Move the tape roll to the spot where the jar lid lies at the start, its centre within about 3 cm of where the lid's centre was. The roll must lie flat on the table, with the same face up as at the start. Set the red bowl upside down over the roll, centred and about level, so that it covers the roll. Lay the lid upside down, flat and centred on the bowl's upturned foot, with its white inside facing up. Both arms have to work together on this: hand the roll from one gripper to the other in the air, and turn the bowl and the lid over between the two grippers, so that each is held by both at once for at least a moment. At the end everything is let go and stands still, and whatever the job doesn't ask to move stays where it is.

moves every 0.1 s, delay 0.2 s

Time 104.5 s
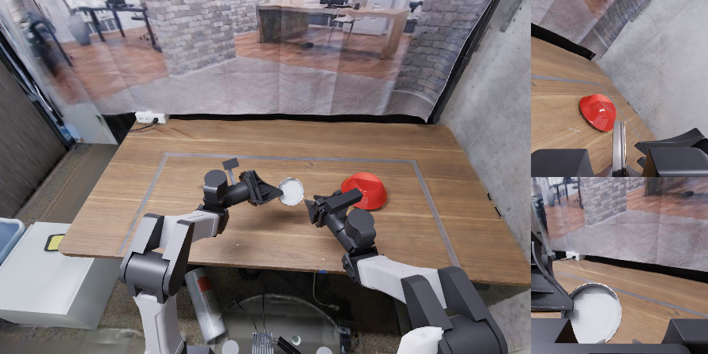C548 R534665377453501588588501547029 L514662380589502546534428439011

R492491515
R493494514
R492496514
R494496511
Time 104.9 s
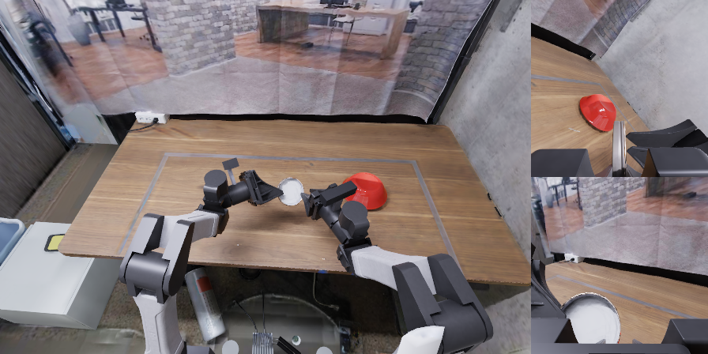C548 R532664381453500588588501547029 L514662380589502546534428439011

R494495510500501500494
R494495510500500500494
R493496512
R494498511
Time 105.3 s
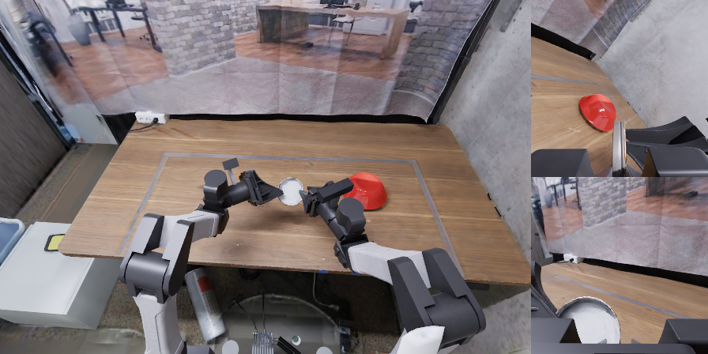C548 R530663384453499588588501547020 L514662380589502546534428439011

R495499508
R496499506
R496498505
R497498505
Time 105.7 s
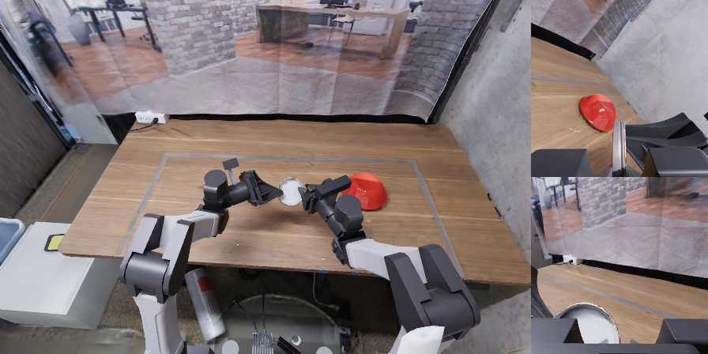C548 R530664385453499588588501547024 L514662380589502546534428439012

R497498504
R497499504
R497498504
R497498504
R497498504
R497498504
R497498504
R498499503
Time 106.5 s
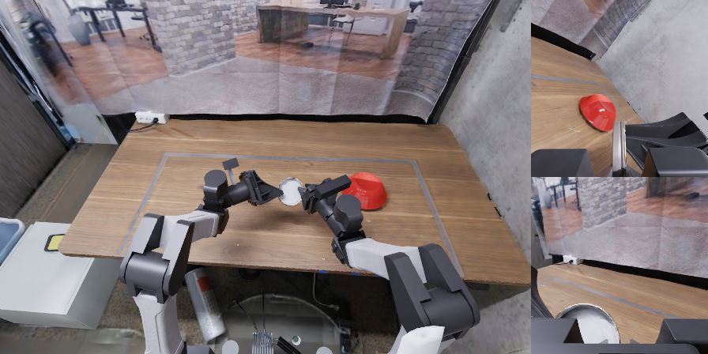C548 R530663386453499588588501547024 L514662380589502546534428439012

R499501502
R500502501
hold
hold
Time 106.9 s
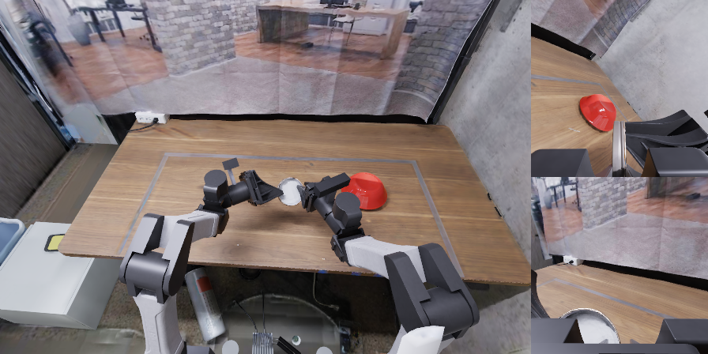C548 R529663387453499588588501547024 L514662380589502546534428440012

R500501500500501500476
R500501500500501500476
R500501500500500500489
hold
